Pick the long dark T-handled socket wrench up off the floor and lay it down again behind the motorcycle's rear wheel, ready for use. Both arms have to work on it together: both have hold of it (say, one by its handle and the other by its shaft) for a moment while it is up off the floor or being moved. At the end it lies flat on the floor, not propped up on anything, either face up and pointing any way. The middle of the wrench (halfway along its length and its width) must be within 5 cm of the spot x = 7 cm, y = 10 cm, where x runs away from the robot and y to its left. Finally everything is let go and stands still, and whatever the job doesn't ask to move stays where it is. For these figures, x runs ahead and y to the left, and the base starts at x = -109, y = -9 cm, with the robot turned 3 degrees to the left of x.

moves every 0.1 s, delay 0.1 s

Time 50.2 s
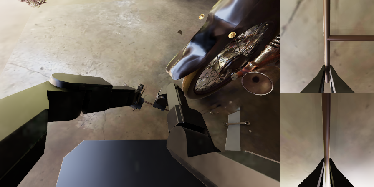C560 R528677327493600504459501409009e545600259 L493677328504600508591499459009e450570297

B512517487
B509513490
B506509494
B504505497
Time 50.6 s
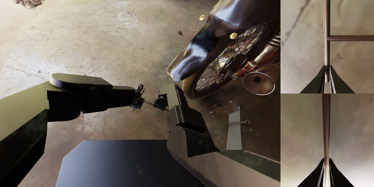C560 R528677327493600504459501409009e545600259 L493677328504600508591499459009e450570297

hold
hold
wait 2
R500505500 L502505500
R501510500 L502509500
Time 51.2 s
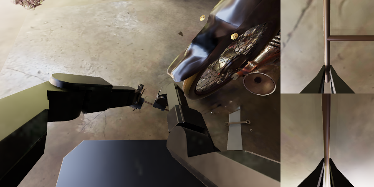C560 R528677327493600504459501409009e545600259 L493677328505600508591499459009e450570297

R501515499 L502514500
R504517499 L504517499
R507516501 L506516501
R507514502 L505515502
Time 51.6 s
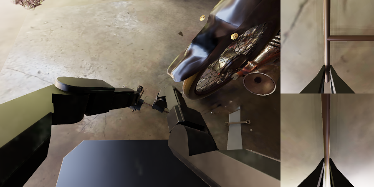C560 R527682327492600505458501409009e546600261 L492682328504600507591499458009e453572296

R505511501 L504512501
R505508500 L504509500
R504505501 L503506500
R504502502 L503503502
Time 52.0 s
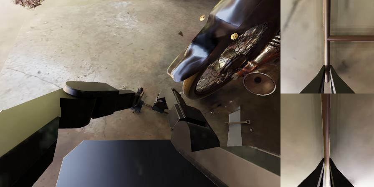C560 R527686327492600504458501409009e548599263 L492685328504600507591499458009e457575294

R504500503499499499534 L504501502501499500534
R505499503500499499534 L504500501501499500534
R505497503500500500527 L505498500500499499527
R505497501500500500507 L509496498500500498508
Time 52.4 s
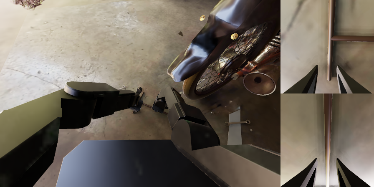C560 R527685327492600504459500409038e548599264 L491686329502600508592501460037e457575294

R505491501 L509490498
R503487500 L508484498
R500484498 L507477503
R496483495 L507473505
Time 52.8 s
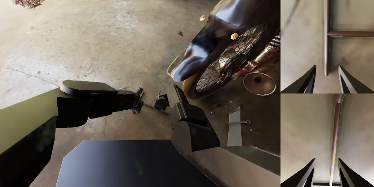C560 R531680329495600504460502408041e548599263 L491683327502600508592502460041e454574295

R490485497 L510477502
R489488498 L511482499499502497500
R492495497 L510489499
R493501495 L508493501
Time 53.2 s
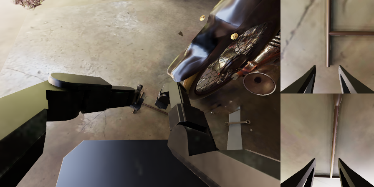C560 R531674330495600505459503409041e545600260 L491676328502600508591501459041e449570298

R492505492 L505496502
R492505492 L505496502
R492504492 L505496502
R493503494 L505496502
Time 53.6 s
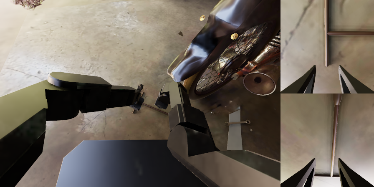C560 R531674329494600505459502409041e545600259 L492676328503600508591501458041e449569298

R495502498 L504497502
L502499502
hold
hold
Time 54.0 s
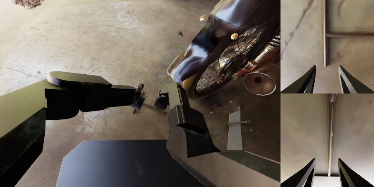C560 R529674328493600504459501409041e544601258 L493675328504600508591500458041e449569298

hold
hold
hold
hold
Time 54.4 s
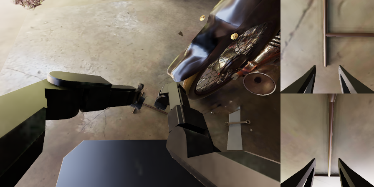C560 R529674328493600504459501409041e544601258 L493675328504600508591500459041e449569298

hold
hold
hold
hold
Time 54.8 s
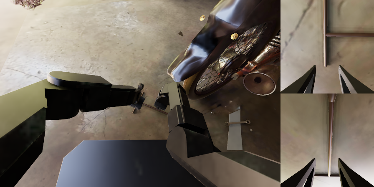C560 R529674328493600504459501409041e544601258 L493675328504600508591500459041e449569298

hold
hold
hold
hold
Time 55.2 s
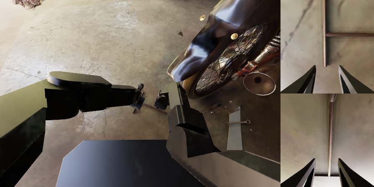C560 R529674328493600504459501409041e544601258 L493675328504600508591500459041e449569298

done
